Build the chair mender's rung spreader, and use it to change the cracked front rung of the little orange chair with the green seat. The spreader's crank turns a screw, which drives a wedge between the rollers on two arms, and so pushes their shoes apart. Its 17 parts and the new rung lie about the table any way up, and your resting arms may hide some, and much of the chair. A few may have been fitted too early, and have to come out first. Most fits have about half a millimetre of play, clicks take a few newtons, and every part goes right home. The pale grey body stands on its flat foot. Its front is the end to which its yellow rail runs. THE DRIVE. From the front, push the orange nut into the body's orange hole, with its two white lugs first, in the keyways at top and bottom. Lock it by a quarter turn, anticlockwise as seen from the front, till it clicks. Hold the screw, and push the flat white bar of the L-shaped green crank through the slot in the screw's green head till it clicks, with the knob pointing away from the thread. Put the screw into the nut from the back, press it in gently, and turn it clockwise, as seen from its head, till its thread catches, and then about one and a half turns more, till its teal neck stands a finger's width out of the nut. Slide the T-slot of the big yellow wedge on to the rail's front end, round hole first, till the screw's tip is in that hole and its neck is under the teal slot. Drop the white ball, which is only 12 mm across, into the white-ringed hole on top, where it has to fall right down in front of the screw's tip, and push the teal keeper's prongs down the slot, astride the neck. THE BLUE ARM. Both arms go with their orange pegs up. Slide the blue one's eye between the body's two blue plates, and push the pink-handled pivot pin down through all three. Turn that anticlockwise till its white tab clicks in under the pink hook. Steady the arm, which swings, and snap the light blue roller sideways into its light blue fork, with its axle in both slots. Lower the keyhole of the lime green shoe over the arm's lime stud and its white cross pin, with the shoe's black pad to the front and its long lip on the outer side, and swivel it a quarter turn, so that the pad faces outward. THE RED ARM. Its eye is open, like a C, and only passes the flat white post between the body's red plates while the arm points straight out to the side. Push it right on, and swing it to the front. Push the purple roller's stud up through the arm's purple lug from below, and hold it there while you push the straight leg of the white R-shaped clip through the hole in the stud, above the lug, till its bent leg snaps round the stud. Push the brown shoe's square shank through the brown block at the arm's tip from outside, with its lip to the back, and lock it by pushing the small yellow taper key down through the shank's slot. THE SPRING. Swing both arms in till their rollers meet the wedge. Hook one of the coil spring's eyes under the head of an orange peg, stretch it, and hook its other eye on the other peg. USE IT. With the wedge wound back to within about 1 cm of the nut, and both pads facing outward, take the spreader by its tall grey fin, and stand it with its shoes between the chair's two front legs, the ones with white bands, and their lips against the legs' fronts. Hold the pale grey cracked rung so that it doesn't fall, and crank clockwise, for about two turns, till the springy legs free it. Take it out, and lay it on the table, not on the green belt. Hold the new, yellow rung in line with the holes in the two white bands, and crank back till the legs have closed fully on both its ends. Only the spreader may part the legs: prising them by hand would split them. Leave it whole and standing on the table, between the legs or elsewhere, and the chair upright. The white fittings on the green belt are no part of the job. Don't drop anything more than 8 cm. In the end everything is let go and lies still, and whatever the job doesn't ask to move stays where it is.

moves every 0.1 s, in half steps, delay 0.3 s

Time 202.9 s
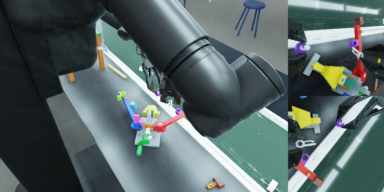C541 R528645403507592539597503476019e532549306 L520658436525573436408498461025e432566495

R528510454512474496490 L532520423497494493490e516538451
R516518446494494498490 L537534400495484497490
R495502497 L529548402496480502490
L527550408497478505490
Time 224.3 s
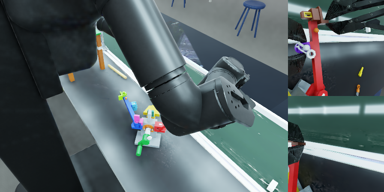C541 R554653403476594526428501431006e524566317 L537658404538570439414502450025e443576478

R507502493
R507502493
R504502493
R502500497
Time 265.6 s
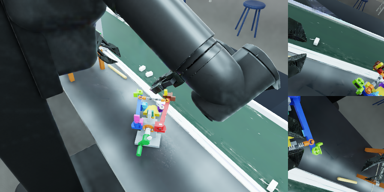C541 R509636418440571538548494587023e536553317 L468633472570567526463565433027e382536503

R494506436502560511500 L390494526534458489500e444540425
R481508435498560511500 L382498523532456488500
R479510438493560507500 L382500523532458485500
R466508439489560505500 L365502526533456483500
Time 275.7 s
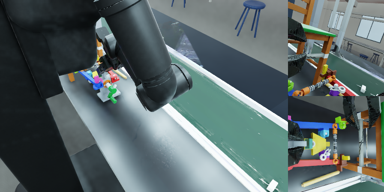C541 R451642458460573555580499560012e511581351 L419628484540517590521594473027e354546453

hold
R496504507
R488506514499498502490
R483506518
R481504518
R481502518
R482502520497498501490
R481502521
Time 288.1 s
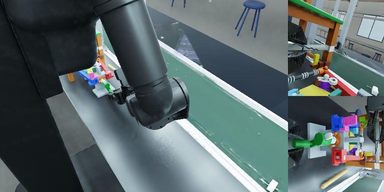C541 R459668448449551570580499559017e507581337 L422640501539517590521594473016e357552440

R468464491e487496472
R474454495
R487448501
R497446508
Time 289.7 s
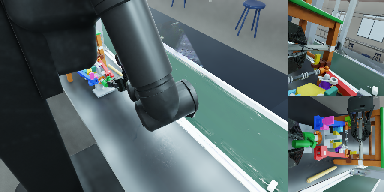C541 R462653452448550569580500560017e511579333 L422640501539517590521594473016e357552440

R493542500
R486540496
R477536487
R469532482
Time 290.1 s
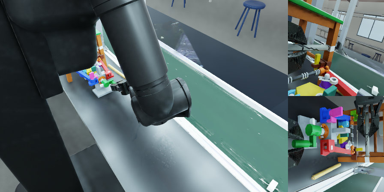C541 R464660455448550569580500560017e508581338 L422640501539517590521594473016e357552440

R462524477
R455516473
R454504472
R452494471
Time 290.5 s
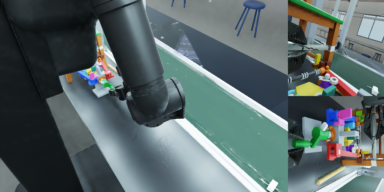C541 R461666453449550570580499559017e505582339 L422640501539517590521594473016e357552440

R455482478
R456474483
R466464490
R472454491
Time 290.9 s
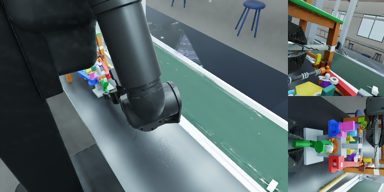C541 R454667449449551569580499559017e503582336 L422640501539517590521594473016e357552440

R483448501
R493448507e495496478
R501456513e496498488
R506462516
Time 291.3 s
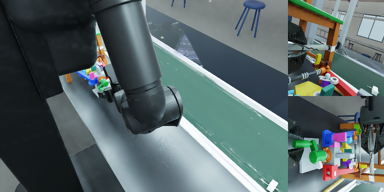C541 R450662446449552569580500560017e503581331 L422640501539517590521594473016e357552440

R509470515
R509476515
R506484513
R503490509
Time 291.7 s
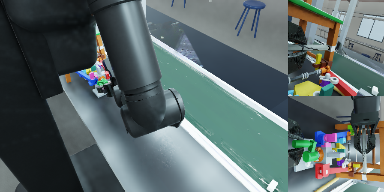C541 R450655446448551568580500560017e503580329 L422640501539517590521594473016e357552440

R503490507
R503490507
R500500500500500500490
R500500500
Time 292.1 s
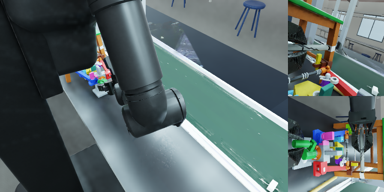C541 R451654447448551568580500560017e504580329 L422640501539517590521594473016e357552440

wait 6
L501500496
L501500491
L507498486
L512498482
L516496479
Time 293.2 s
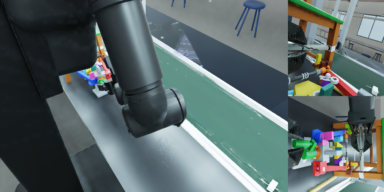C541 R451653447448551568580500560017e504580328 L422640501539517590521594473016e357552440

L517494478
L523484472
L528476465
L501484443493508493490
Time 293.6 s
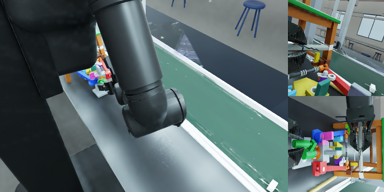C541 R451653447448551568580500560017e504580328 L423640498539518590520594473016e357552439

L476496424486516488490
L446512412482524488490
L437518406480528487490
L434522404479530488490e485470516
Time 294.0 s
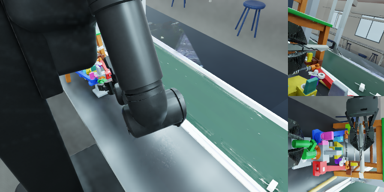C541 R451653447448551568580500560017e504580328 L426636489543518588523592470016e356550437

L439522400476532489490e493482507
L447528398474532492490
L461532395473536497490
L487536393471538500490
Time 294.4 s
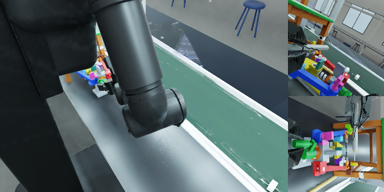C541 R451653447448551568580500560017e504580328 L415638470562524575526584452016e352543442

L501538393469540504490
L520538396466540504490e506510513
L530540400466538504490e506514513
L547538414466532504490
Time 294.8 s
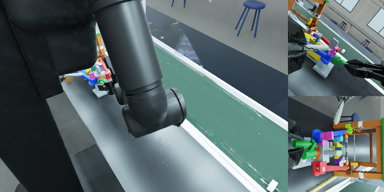C541 R451653447448551568580500560017e504580328 L409645448578536551512572431016e352543445

L560538415465530503490
L579532427464522500490
L589532437466518501490
L601528452467512500490
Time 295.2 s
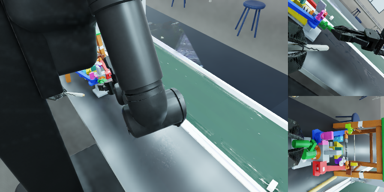C541 R451653447448551568580500560017e504580328 L414653430585547522491554417016e353545448

L607526461467506500490
L613524467468502501490
L615522470471500500490
L599520477477500499490
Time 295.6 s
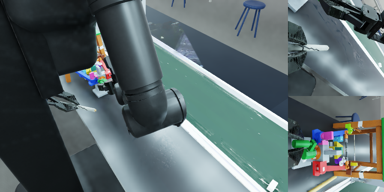C541 R451653447448551568580500560017e504580328 L432661415585553495477528407016e357553450

L583520483482500498490
L557528490490500501490
L546532492494500501490
L530528494
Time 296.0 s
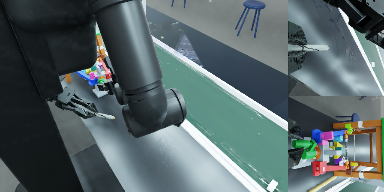C541 R451653447448551568580500560017e504580328 L450665410584552485476510403016e363561448

L524524497
L512514496
L507504497
hold
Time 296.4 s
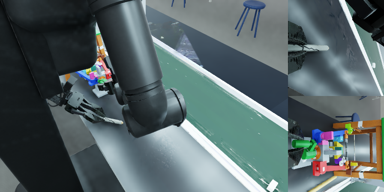C541 R451653447448551569580500560017e504580328 L459672408584552482476505403016e369567446

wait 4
L502500501500500500514
L500500500500500500512
L500500500500500500510
hold
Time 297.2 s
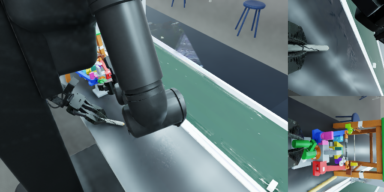C541 R451653447448551569580500560017e504580328 L460673407584552482476505403016e371569445

hold
hold
hold
L485474505499498502500
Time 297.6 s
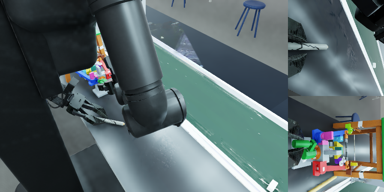C541 R451653447448551569580500560017e504580328 L460673407584552482476505403026e370568445

L470446509497496505500
L452430521481484526500
L447424530464474543500
L450410529458470549500
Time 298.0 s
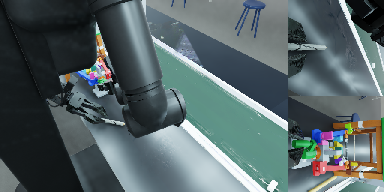C541 R451653447448551569580500560017e504580328 L459670408584552482477504403026e368565447

L450410532457470551500
L455412540457468551500
L461416549458466549500
L474422565462460547500
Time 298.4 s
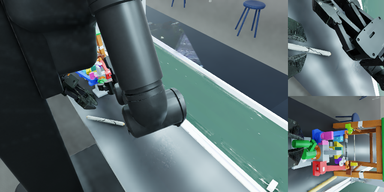C541 R451653447448551569580500560017e504580328 L448656414567572482500475403026e355546457

L482430579466454545500e496436538
L494440597471448541500e497450519
L504448610476444540500
L514458621482442538500
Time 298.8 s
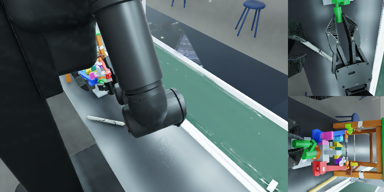C541 R451653447448551569580500560017e504580328 L440641424544585472540454421026e353531470

L519462625486440536500
L522474630492438533500
L526484627498440532500
L531492621502442530500
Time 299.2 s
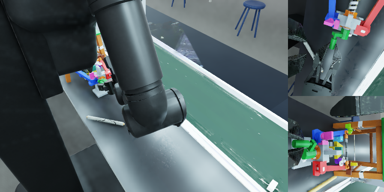C541 R451653447448551569580500560017e504580328 L440632440531590470575457450026e353525474

L535498618507444529500
L535506614512446529500
L538510609514448530500
L543524602517450528500
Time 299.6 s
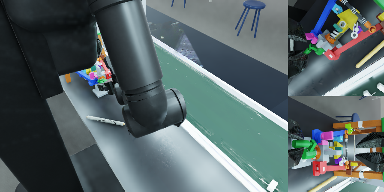C541 R451653447448551569580500560017e504580328 L445629468518596479598481497026e357529479

L544536601520452528500
L539560583524458525500
L545582577531458523500e601632495
L551606550532464516500e607642472
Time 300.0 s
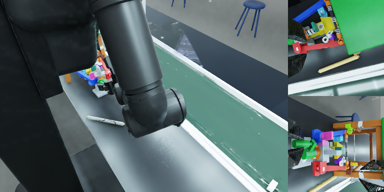C541 R451653447448551569580500560017e504580328 L450633489501600492594501534026e371538493

L555614529532474514500e608628459
L542614509527482513500
L531610515528482511500
L514566504514490507500
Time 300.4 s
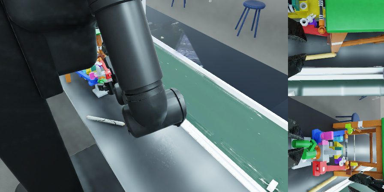C541 R451653447448551569580500560017e504580328 L455647502488599510582505557026e386556494

L504520501
L500498507
hold
hold
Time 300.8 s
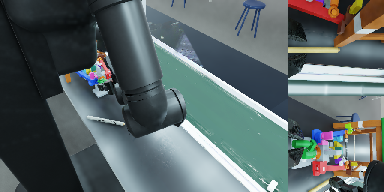C541 R451653447448551569580500560017e504580328 L461666504479595524575500566026e403574484

hold
L493510510505500503500
L492518516508500505500
L493522510506500506500
L497512505
L497510505503500502500e514496512
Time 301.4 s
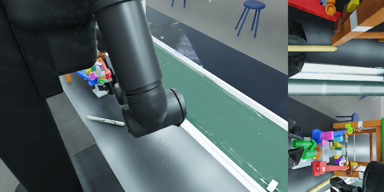C541 R451653447448551569580500560017e504580328 L460667506477594526575500566026e403574484

L497512505505500503500e517496511
L496510509505502503500
L497510508505502503500
L496512507
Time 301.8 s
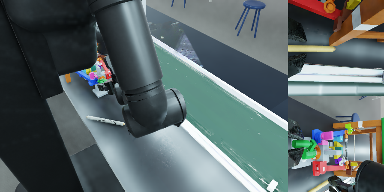C541 R451653447448551569580500560017e504580328 L459670507475593528575500566026e406574483

L498512503502500504500
L499506502e513498506
Le509496508
hold
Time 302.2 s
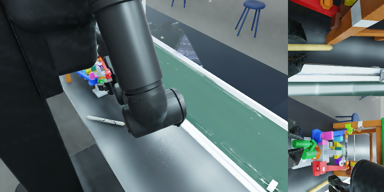C541 R451653447448551569580500560017e504580328 L458672509473591532575500566026e408575484

hold
hold
hold
L500502500
